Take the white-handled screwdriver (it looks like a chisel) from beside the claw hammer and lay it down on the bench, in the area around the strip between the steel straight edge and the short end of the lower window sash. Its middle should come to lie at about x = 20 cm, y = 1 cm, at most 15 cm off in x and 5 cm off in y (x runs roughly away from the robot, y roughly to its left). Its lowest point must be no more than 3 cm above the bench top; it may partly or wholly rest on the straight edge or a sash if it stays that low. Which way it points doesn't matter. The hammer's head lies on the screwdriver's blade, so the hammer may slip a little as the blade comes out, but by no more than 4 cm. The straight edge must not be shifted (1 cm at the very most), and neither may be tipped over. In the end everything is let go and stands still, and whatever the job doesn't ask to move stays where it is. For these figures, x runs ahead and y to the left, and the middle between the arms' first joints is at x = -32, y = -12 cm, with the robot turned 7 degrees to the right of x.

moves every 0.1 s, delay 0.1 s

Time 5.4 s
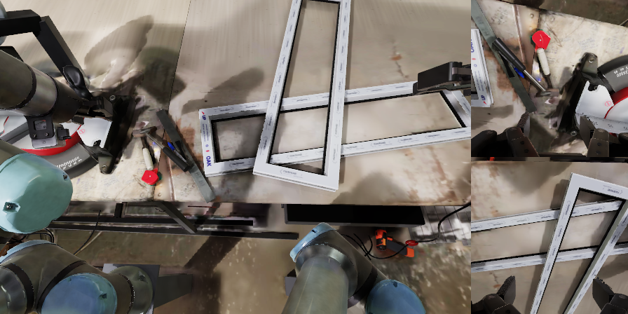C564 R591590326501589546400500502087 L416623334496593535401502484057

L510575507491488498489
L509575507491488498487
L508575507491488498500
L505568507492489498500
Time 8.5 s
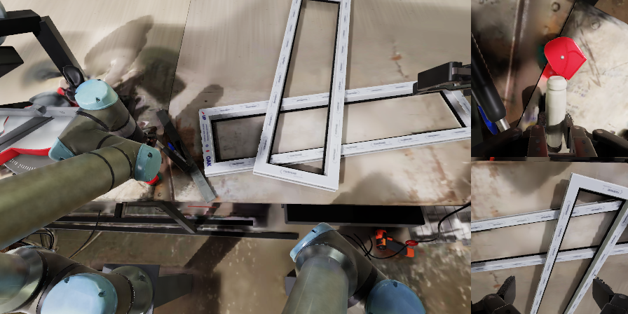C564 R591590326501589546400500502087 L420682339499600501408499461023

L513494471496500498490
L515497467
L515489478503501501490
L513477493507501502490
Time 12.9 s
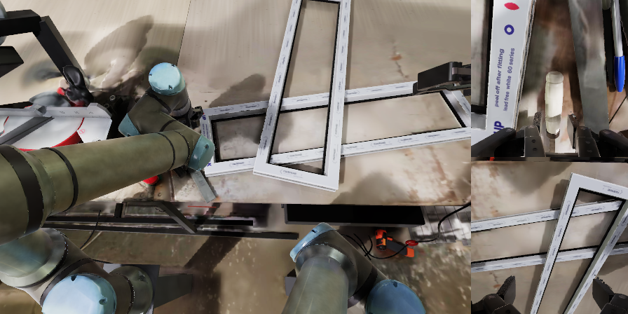C564 R591590326501589546400500502087 L453679368492597524405500468033

L504446491
L503455492
L502467494
L501484497
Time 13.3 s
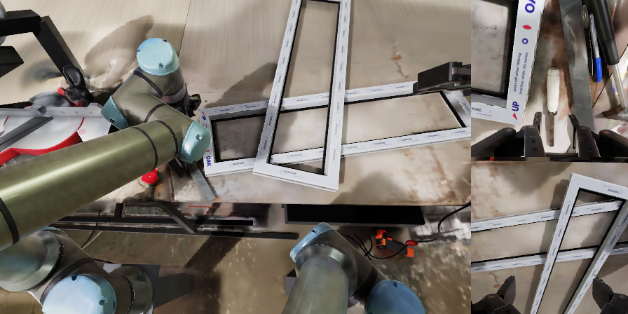C564 R591590326501589546400500502087 L454662365492597524405500468033

L500492499
hold
hold
hold
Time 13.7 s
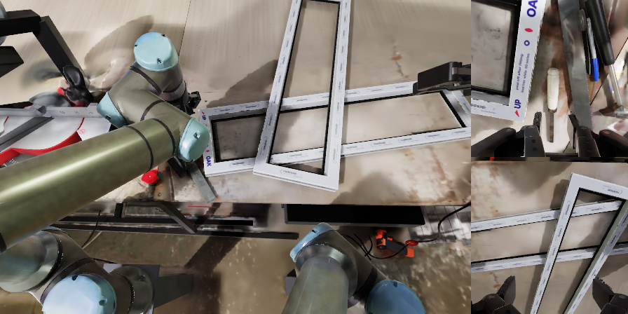C564 R591590326501589546400500502087 L455659364492597524405500468033

hold
hold
hold
hold
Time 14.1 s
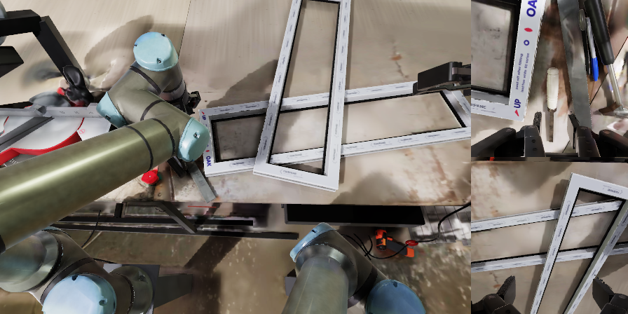C564 R591590326501589546400500502087 L454659364492597524405500468033

hold
hold
hold
hold
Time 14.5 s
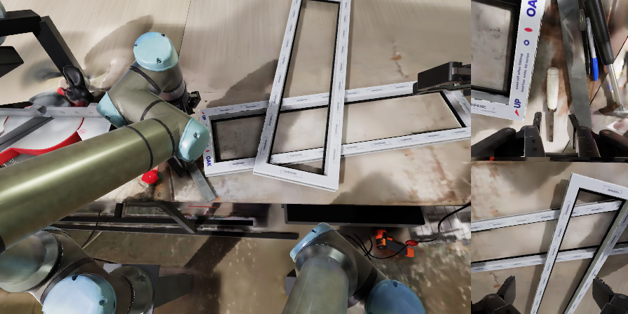C564 R591590326501589546400500502087 L454659364492597524405500468033

hold
hold
hold
hold
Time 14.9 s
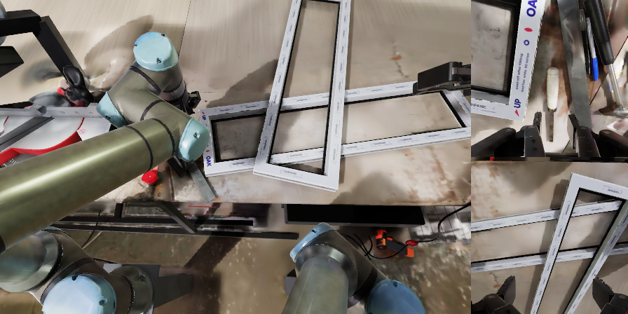C564 R591590326501589546400500502087 L454659364492597524405500468033

done
